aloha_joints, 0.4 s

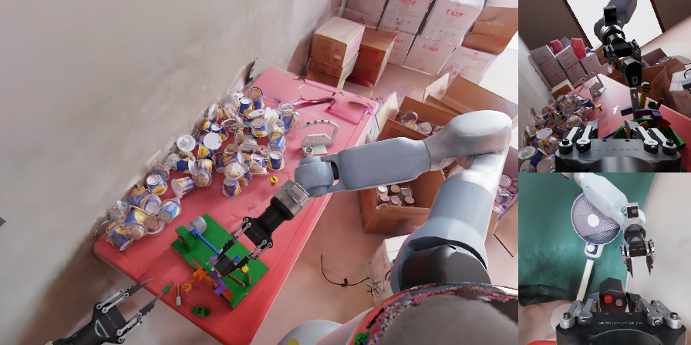R joints -128 0 79 123 51 17 -34, 347 -89 245, 23 93 -29, 94 -14 32, 38. L joints -31 -35 77 -87 -59 -38 54, 446 39 232, -13 -96 -26, -84 24 -48, 38. Camera 149 61 906, 34 -50 -80, -82 -57 0
[-0.537, -0.602, 1.347, -1.517, -1.022, -0.665, 0.945, 0.36, -2.239, 0.003, 1.382, 2.155, 0.885, 0.305, -0.592, 0.37]

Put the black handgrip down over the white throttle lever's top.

[-0.537, -0.602, 1.347, -1.517, -1.022, -0.665, 0.945, 0.37, -2.247, -0.004, 1.375, 2.149, 0.878, 0.313, -0.582, 0.00]
